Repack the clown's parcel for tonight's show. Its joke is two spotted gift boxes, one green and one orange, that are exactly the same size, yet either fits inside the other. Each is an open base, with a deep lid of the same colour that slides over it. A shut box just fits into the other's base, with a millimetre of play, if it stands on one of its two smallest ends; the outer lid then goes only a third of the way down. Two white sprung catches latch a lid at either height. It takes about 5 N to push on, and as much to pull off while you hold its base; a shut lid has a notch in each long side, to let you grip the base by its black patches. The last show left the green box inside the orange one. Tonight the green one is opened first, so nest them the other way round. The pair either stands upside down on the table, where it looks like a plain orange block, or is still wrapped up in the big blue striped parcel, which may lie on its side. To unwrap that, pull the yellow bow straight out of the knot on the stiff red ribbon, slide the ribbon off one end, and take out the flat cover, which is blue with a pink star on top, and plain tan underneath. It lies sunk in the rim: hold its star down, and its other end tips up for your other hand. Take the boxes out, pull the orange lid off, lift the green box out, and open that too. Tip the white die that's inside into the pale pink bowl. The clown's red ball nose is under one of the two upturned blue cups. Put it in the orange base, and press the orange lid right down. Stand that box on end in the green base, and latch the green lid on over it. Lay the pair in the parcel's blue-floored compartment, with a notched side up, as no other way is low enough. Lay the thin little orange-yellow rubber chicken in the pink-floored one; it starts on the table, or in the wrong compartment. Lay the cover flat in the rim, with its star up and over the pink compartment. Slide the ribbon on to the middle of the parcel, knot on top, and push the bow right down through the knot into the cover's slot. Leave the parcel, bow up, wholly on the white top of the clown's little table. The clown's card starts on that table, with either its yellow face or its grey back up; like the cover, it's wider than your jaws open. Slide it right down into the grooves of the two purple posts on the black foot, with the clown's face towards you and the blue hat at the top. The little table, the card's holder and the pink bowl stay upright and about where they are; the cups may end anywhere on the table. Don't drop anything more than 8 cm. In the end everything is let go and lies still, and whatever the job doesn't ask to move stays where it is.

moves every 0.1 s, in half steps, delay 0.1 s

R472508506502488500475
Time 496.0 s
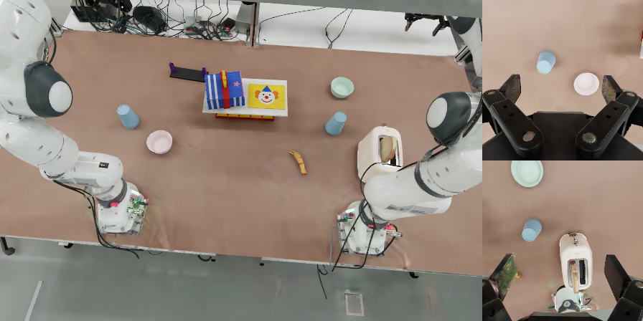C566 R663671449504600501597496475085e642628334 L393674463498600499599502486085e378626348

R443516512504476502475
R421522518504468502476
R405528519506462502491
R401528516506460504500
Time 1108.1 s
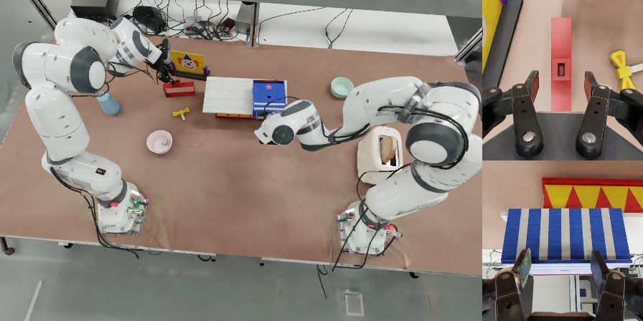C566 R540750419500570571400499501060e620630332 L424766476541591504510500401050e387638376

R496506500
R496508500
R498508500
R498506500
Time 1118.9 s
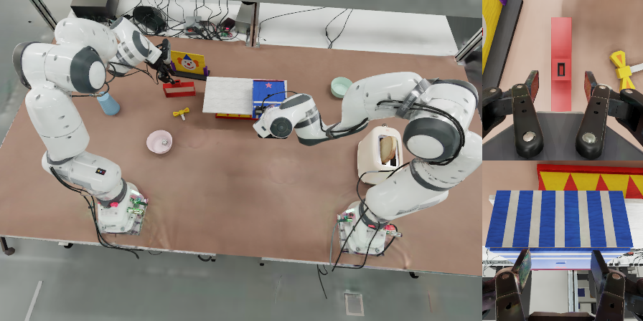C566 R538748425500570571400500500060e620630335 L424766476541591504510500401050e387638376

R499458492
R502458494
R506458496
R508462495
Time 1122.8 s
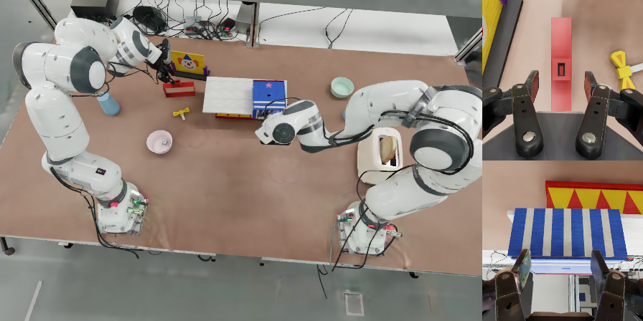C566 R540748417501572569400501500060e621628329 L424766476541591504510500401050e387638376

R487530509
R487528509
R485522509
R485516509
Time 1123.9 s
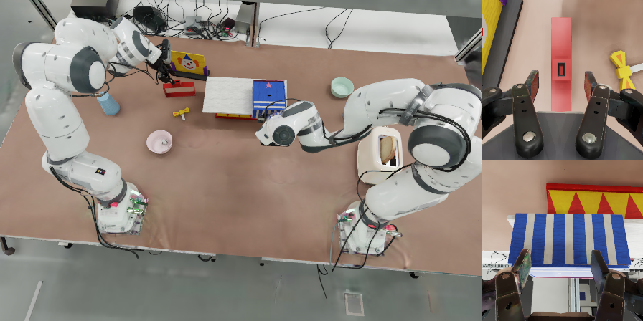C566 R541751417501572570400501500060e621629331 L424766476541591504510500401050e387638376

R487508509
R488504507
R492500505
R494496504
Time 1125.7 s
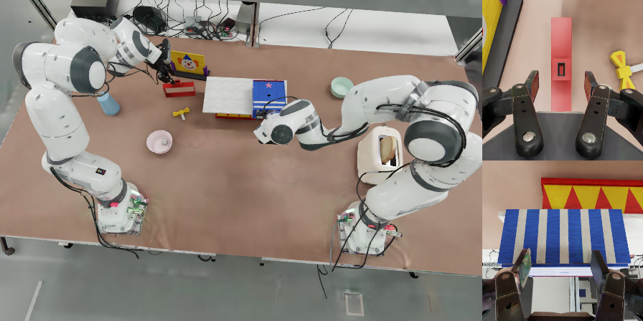C566 R539751420501570571400500501060e620630334 L424766476541591504510500401050e387638376

R497502518
R499500516
R499500514
R501498512
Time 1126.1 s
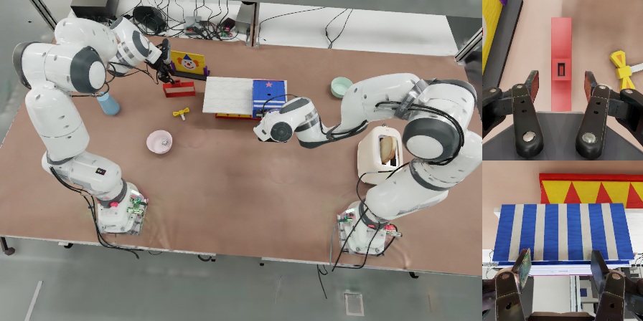C566 R539751422501570571400499502060e620630335 L424766476541591504510500401050e387638376

R501498514
R501498516
R501498516
R503498518
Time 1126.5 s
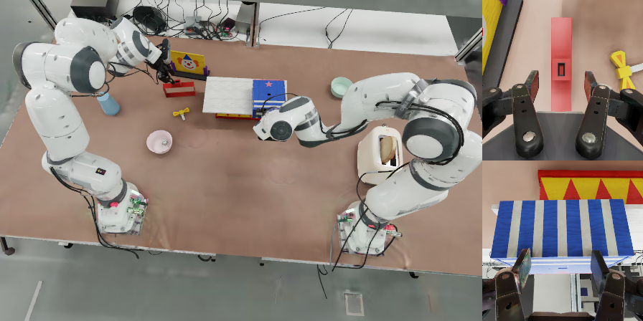C566 R539750423500570572400498502060e620631335 L424766476541591504510500401050e387638376

R503500514498496496500
R503502512498496496500
R503502510496496496500
R503504508496496496500
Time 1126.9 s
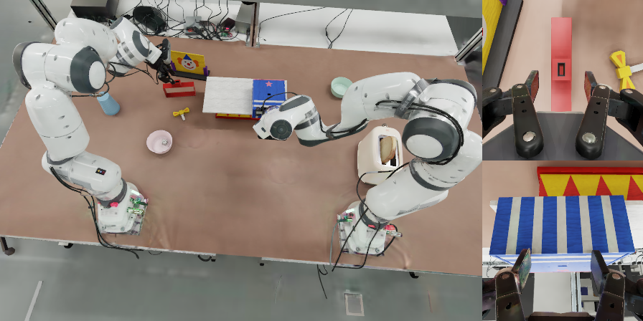C566 R539749424500570572400498502060e620631336 L424766476541591504510500401050e387638376

R503504508496496496500
R503504508496496496500
R503504508496496496500
R503504508496496496500
R503504508
R502504504
R502506498
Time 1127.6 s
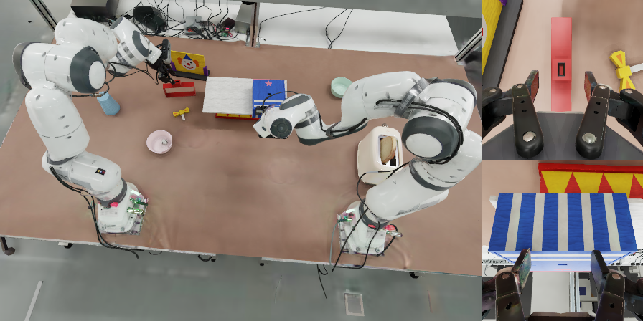C566 R539749426501570572400500501060e620631336 L424766476541591504510500401050e387638376

R499506492
R499506490
R499506490
R499506490
R499506490
R499506490
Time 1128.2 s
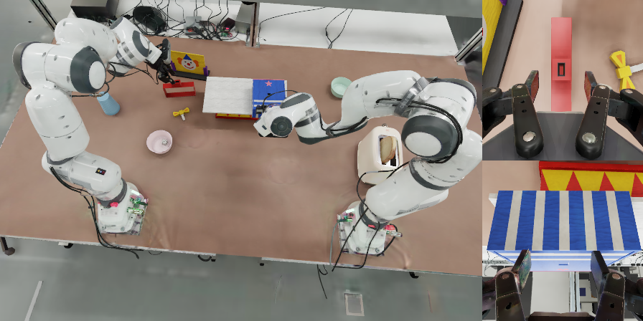C566 R539749427501570571400500501060e620631337 L424766476541591504510500401050e387638376

R499506490
R499506490
R499476490496502502480 L504508502
R499446492494504504480 L508518501
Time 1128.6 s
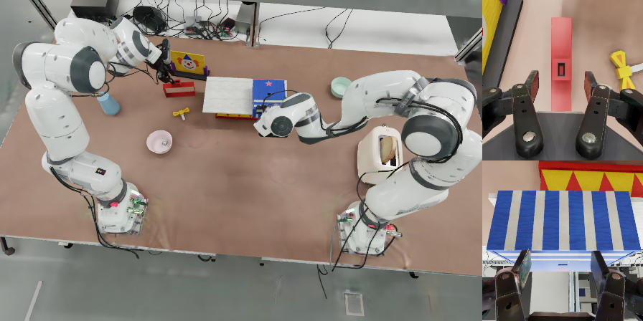C566 R539749427500570571400500501060e620631336 L424766476541591504510500401050e387638376

R499444492496504504480 L508518501
R504432502493512513500 L510526503
R511428511489522519500 L513530507
R512428521484530525500 L513534509
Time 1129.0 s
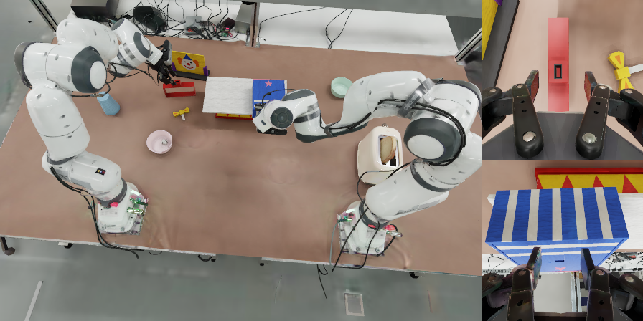C566 R537745426500576565400496504040e621630334 L425767475541591502509498400050e388639377

R512430527482534529500 L515536513
R512436527480534530500 L517538513
R512442527480536530500 L519538515504496498500
R512446525480536530500 L515528515504496498500
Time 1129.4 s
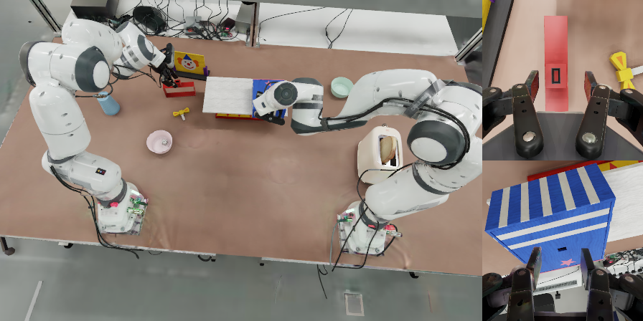C566 R537739429497584555404482522040e623629332 L427772474540592502509498400050e389640379

R512448523478538530500 L511518513506496498500
R512452523478538528500 L507510514506496498500
R512452523480540526500 L505504512506498496500
R512456523480542524500 L505504510504498496500
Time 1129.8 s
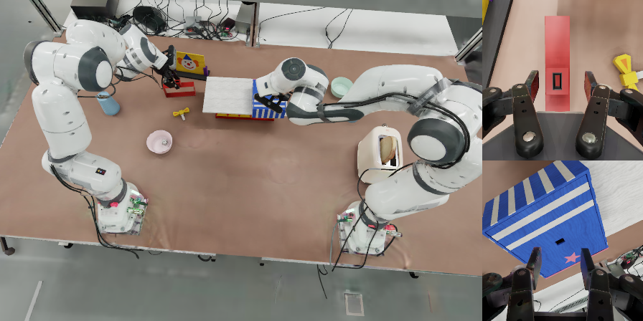C566 R537734433492590543414471543040e624629332 L428774475540592502510498401050e390642381

R511460519478542522500 L503504510
R511466519475544520500 L505504508
R507472519475544518500 L505504508
R506478522473548518500 L507504508
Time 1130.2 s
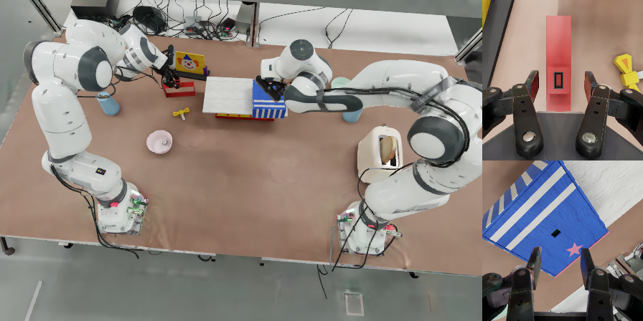C566 R539729437487593535429467562040e624629333 L428774475540592502510498401050e390642381

R500482522473550518500 L507504508
R498488522471552518500 L507504508
R496488522471552516500 L505504508
R496490522471554516500 L505504508
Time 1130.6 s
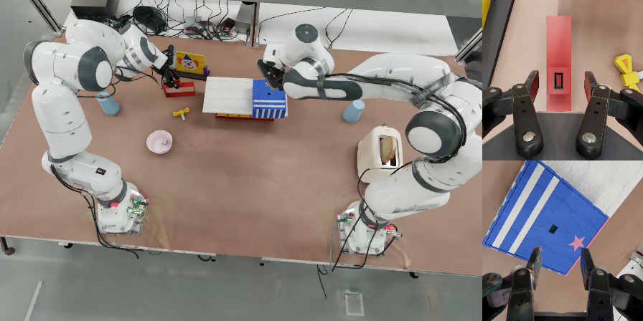C566 R540727441485595527448469580040e625630337 L428774475540591503510498401050e390642381

R494490525473554516500 L504506506
R494490523473554514500 L502506506
R496492522473554514500 L500504504
R496492520473552512500 L500502504
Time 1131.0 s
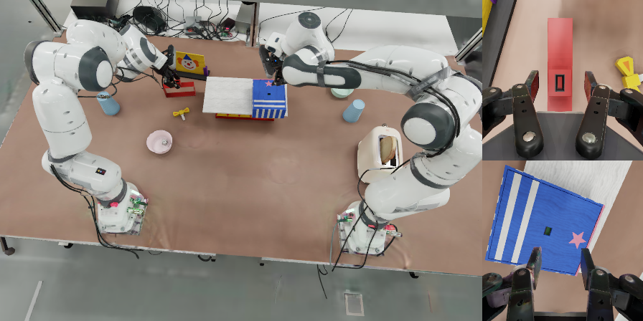C566 R540726445482596519472476593040e625632342 L429774476542591503511499401050e390642381

R495492518477548512500
R495492512479542508500
R495494510481538507500
R495494508479538508500
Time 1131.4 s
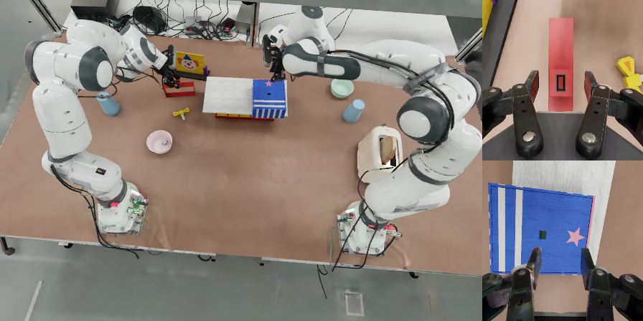C566 R540726449479597514494484599040e624634347 L429775476542591503511499401050e390642381

R495494508481538507500
R494494504484528503500
R494492498488518501500
R491492491492512499500
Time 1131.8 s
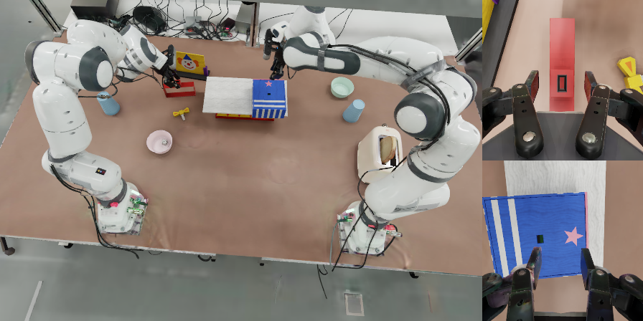C566 R540726451477597511509491599040e624635350 L429775476542591504511499401050e390642381

R493490488494508498500
R493490486494508498500
R493490486494506498500
R495490486494506498500
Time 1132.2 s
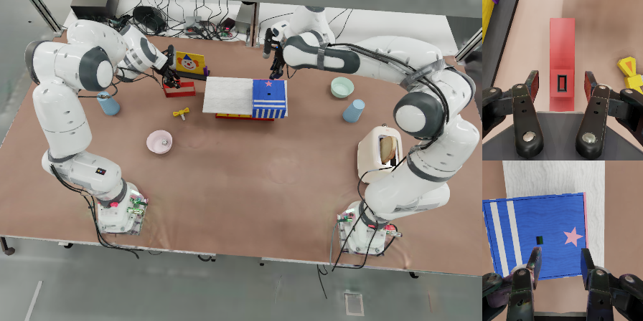C566 R540726452477597510510492599040e624636350 L429775476542591504511499401050e390642381

R495492486494506498500
R495492486494506496500
R495492488494506496500
R495492488496506496500
R495492488496506498500
R495492488496506498500
R495492488496506498500
R495492488496506498500
R495492488496506498500
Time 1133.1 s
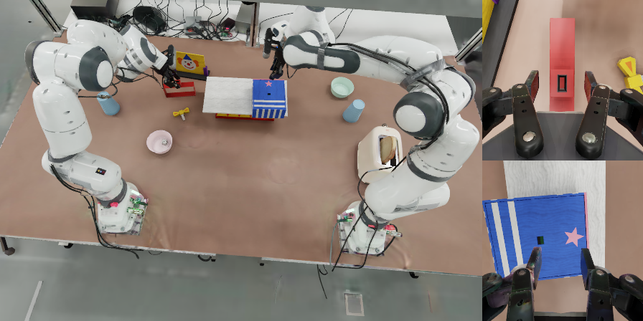C566 R540726452477597510511492599040e624636350 L429775476542591504511499401050e390642381

R495492488496506498500
R497492492
R500494496
R502496498
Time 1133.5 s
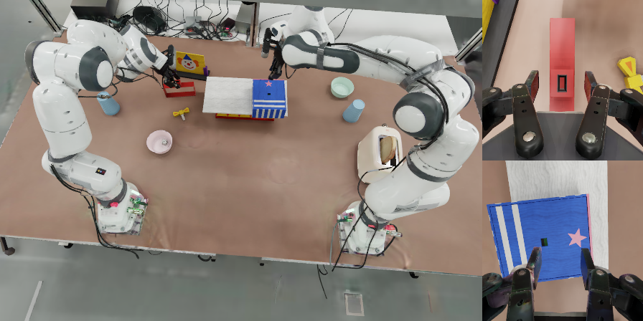C566 R539726450477597509513494599040e624636350 L429775476542591504511499401050e390642381

R504498498
R504498498
R502498498
R502496498
R502496498
R502498506492514503500
R501502514484528505500
R502504522479540510500
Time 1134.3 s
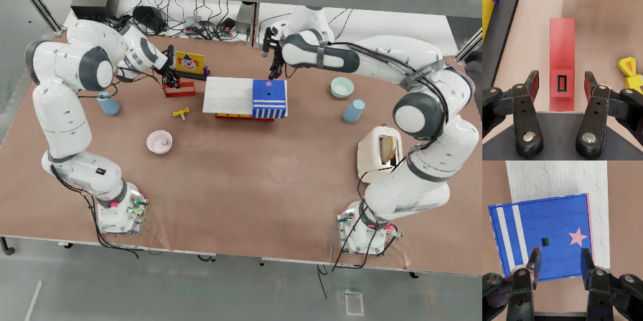C566 R539725450477597508517496599040e624636351 L429775476542591504511499401050e390642381

R498508530477544512500
R497514534475546512500
R495516535473546512500
R492518533471546512500
